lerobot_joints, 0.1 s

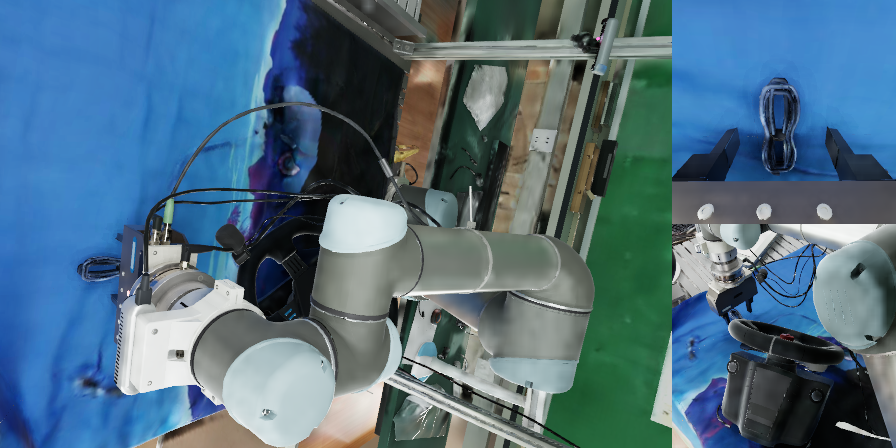R joints 1 -53 69 -97 -90 -1, 670 120 17, -15 0 -99, 2 -100 0, 75. Camera 989 -45 577, -81 10 -58, -59 -18 79
{"j1.pos": 0.7, "j2.pos": -53.0, "j3.pos": 68.9, "j4.pos": -96.9, "j5.pos": -89.7, "j6.pos": -0.8, "grip.pos": 69}

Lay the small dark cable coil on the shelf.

{"j1.pos": 0.8, "j2.pos": -52.6, "j3.pos": 69.1, "j4.pos": -97.3, "j5.pos": -89.7, "j6.pos": -0.7, "grip.pos": 70}
